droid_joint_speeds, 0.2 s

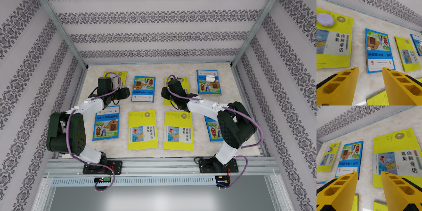R joints 35 101 62 -2 13 38, 410 -56 112, 73 25 -63, 2 -94 -35, 48. L joints -3 91 52 -4 17 -14, 416 216 107, 66 -35 -67, -13 -93 36, 48. Camera -102 2 848, 49 1 -87, -1 -100 -1

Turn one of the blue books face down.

[0.17, 0.46, 0.50, 0.02, -0.26, 0.16, 0.58, 0.01, 0.27, 0.19, 0.00, 0.27, -0.05, 0.57]
